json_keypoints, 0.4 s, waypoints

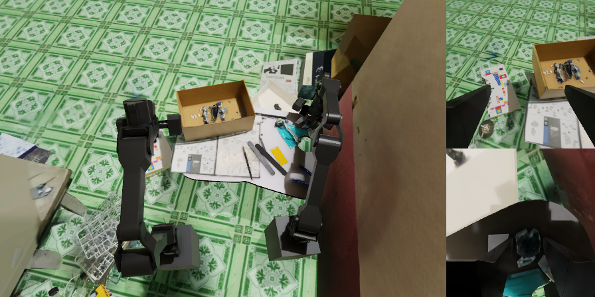R 473 -384 12, 2 0 -100, -68 -74 -1, 36. L 353 235 292, 77 2 -64, 0 -100 -2, 86. Camera -119 43 971, 46 -3 -89, -8 -100 -1
{"right": {"points": [470.4, -383.2, 132.4, 491.8, -363.3, 12.7, 454.2, -404.1, 12.1]}, "left": {"points": [260.0, 233.4, 368.3, 352.8, 182.5, 290.8, 352.4, 288.5, 293.2]}}

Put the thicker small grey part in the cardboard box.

{"right": {"points": [470.8, -383.3, 131.6, 479.9, -376.6, 11.7, 466.2, -391.3, 11.5]}, "left": {"points": [259.8, 233.4, 368.4, 352.7, 182.5, 291.0, 352.3, 288.5, 293.4]}}
